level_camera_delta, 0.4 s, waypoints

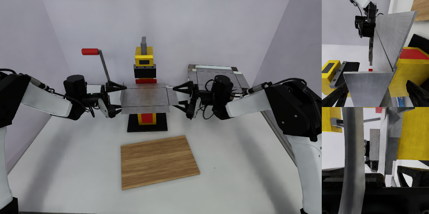R 63 408 527, -100 -1 6, -1 100 3, 79. L -147 418 528, 97 8 22, -6 99 -10, 94. Camera 589, 1 66 75, 100 -1 0

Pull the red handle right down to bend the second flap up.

R501513494495499498506 L500489498506501499501
